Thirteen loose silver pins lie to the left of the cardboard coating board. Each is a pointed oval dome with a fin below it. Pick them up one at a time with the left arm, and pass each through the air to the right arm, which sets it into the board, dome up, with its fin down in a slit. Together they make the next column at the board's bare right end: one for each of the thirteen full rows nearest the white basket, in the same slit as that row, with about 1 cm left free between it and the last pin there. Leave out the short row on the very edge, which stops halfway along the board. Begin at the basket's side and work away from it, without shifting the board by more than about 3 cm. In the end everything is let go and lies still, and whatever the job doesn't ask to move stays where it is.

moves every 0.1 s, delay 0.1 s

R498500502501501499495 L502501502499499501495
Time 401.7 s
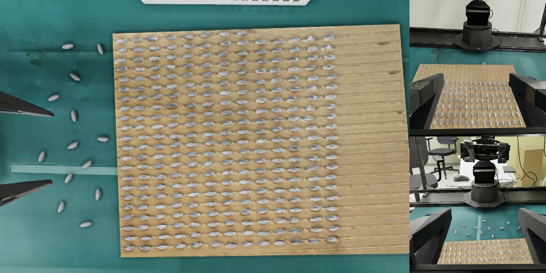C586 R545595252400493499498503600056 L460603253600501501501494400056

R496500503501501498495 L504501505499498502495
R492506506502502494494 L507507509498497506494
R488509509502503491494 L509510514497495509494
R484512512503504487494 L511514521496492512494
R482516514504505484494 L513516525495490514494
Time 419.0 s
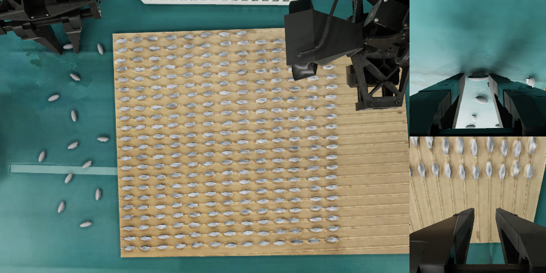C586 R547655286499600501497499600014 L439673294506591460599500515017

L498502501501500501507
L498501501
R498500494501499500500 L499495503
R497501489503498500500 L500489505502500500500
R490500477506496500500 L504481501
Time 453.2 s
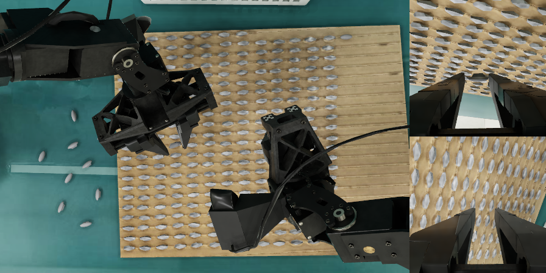C586 R517653257476585546474449582012 L485658254518589458591501542017

R468488475512495502500 L529497492
R470488476511495502500 L525497494500500499500
R474490481510496502500 L518499496
R478491485508496502500 L513499498
R481492488507497502500 L510500498
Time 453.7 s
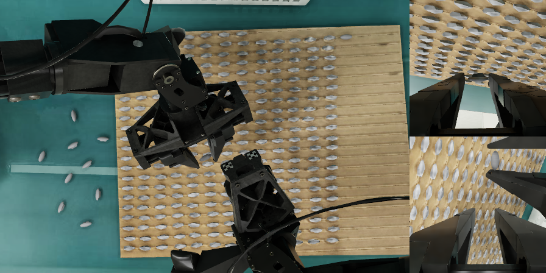C586 R505650249473577557469437571012 L495656250519588457591501541017

R485492490505497503500 L509499499
R487495494504498502500 L506500500
R488497496503498502500 L504501501
R488497499503498502500 L502502501
R491496499502498502500 L503501501
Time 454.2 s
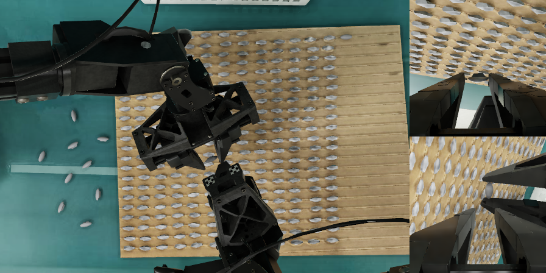C586 R501650247471574561468432566012 L497656249519588457591501541017

R494498500 L502499500
R497500502 L502497501500499499500
R498500502 L503497501
R498500502 L503497501
R500500502 L502497500
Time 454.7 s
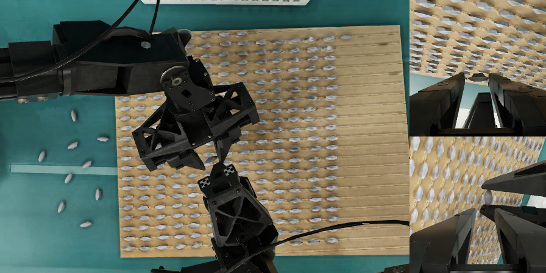C586 R499651247470573561468432565012 L497656249519588456591501542017

R499498502 L502497500
R499498501 L502497500
R499498502 L502497501
R499498502 L502497501
R499498501 L502497500
R499498502 L502497501
R499498501 L502497501
R499498502 L501498501
R499498502 L502497501
R499497502 L502497501
R500498501 L502497501
R499498500 L502497501
L502497500
L502497501
L502497501
L502497501
L502497501
L502497501
L501498500
L502498501
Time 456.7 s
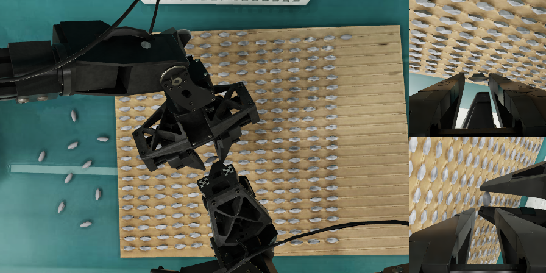C586 R499650247469572562468431565012 L497656249519588457591501542017

L502498501
L501498500
L501498501
L502497501
L502498501
L502498501
L502497501
R501500500 L501498499
R501501498499500500500 L500499498499500499500
L501497494496500499500
R501502498 L502496491494500498500
R501502498 L503494490494500498500
R502501499 L502496491495500498500
R502501499 L501496492495501498500
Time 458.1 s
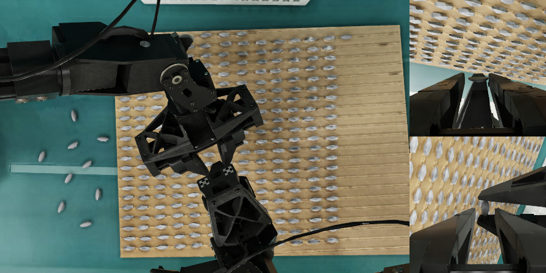C586 R499651247469572562469431565012 L499654247523585452590501543017

L501497493496501499500
L501496493496500499500
R502501498 L501497493496500499500
L501497495497500499500
L501498496
